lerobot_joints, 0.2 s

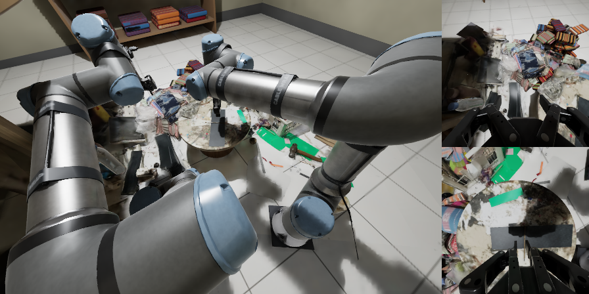R joints -39 -99 -94 -76 90 139, 452 64 60, 0 -1 -100, -100 -3 0, 23. L joints -54 -58 -120 -64 86 8, 398 380 191, 42 23 -88, 46 -89 -1, 88. Camera -116 -13 578, 57 8 -82, 8 -100 -4
{"right_j1.pos": -39.3, "right_j2.pos": -99.5, "right_j3.pos": -94.4, "right_j4.pos": -76.4, "right_j5.pos": 89.6, "right_j6.pos": 138.5, "right_grip.pos": 26, "left_j1.pos": -53.6, "left_j2.pos": -57.9, "left_j3.pos": -119.8, "left_j4.pos": -63.9, "left_j5.pos": 85.9, "left_j6.pos": 8.2, "left_grip.pos": 100}

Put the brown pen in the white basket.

{"right_j1.pos": -36.9, "right_j2.pos": -99.8, "right_j3.pos": -96.0, "right_j4.pos": -74.1, "right_j5.pos": 90.0, "right_j6.pos": 143.0, "right_grip.pos": 26, "left_j1.pos": -53.6, "left_j2.pos": -57.9, "left_j3.pos": -119.8, "left_j4.pos": -63.9, "left_j5.pos": 85.9, "left_j6.pos": 8.2, "left_grip.pos": 100}
